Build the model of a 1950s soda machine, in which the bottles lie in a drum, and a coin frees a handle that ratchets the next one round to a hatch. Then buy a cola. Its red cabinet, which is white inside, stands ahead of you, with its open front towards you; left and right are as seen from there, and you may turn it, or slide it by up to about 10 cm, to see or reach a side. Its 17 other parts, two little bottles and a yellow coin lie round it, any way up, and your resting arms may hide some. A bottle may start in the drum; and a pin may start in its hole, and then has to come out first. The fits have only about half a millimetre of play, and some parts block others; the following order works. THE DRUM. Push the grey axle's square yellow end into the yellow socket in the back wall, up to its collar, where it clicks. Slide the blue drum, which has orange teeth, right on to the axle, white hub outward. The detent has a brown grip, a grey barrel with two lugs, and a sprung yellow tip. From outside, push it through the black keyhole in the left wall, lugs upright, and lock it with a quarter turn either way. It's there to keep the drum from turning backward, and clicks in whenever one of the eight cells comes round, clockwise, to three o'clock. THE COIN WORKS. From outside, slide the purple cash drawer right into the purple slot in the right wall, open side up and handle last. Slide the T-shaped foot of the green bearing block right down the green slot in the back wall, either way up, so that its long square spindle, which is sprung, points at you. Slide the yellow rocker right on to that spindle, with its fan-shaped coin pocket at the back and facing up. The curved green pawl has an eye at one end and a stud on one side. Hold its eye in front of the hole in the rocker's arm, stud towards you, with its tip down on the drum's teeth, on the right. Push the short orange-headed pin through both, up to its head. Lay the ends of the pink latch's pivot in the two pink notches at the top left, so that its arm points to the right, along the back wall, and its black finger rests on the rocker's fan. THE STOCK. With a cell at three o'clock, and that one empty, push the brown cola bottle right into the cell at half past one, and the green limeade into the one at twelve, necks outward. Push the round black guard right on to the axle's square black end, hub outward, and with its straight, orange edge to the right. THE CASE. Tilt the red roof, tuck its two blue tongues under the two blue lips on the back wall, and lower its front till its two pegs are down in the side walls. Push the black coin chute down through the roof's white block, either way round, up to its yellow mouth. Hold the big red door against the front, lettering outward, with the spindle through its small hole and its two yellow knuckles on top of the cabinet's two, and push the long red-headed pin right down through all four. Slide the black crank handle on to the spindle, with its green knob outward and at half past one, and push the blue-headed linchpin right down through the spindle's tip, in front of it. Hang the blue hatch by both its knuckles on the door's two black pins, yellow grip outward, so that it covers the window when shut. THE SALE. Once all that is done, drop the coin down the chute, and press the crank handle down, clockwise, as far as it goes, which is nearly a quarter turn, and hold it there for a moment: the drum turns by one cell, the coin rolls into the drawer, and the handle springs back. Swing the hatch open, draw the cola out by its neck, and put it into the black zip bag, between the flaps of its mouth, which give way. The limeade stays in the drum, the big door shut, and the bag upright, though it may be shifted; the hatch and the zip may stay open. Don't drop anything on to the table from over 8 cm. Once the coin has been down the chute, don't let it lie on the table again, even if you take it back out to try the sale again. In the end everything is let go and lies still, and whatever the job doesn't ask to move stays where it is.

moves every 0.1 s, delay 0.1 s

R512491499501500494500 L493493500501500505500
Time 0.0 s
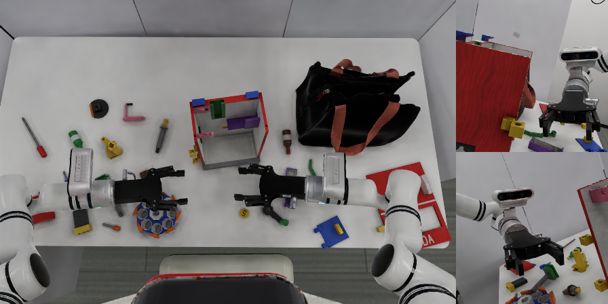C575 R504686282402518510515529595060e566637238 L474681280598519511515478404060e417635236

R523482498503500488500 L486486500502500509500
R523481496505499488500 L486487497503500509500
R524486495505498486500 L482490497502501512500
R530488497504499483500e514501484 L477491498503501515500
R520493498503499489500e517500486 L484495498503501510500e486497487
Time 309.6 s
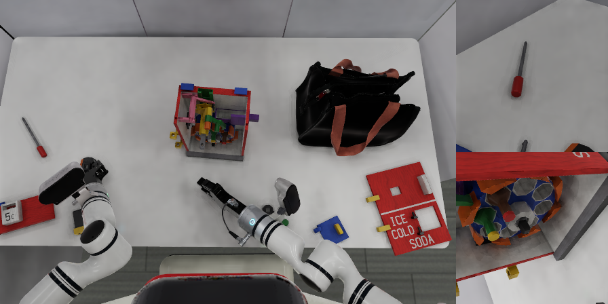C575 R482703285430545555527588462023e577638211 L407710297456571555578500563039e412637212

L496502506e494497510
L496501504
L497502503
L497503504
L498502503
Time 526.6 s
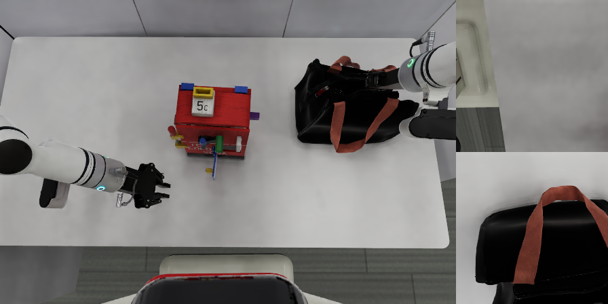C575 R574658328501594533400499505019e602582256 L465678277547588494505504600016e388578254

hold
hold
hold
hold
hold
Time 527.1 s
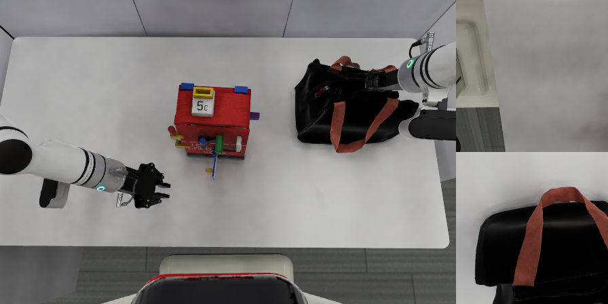C575 R574658328501594533400499505019e602583256 L465678277547588494505504600016e388578254

hold
hold
hold
hold
hold
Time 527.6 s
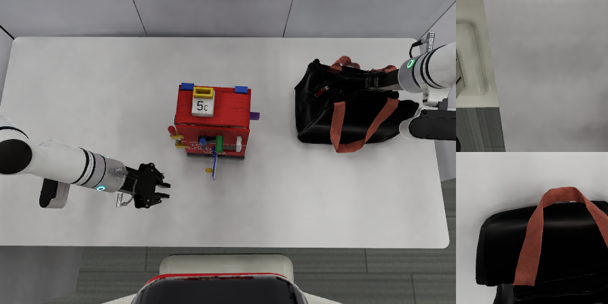C575 R575658328501594533400499505019e602583256 L465678277547588494505504600016e388578254

hold
hold
hold
hold
hold
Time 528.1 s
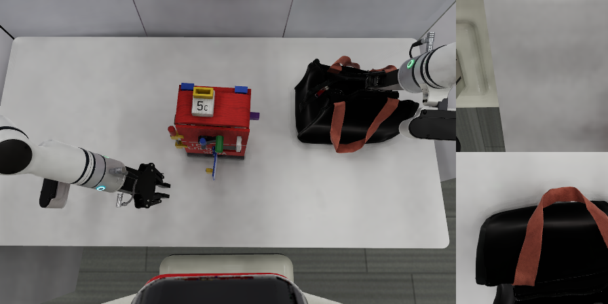C575 R575658328501594533400499505019e602583256 L465678277547588494505504600016e388578254

done
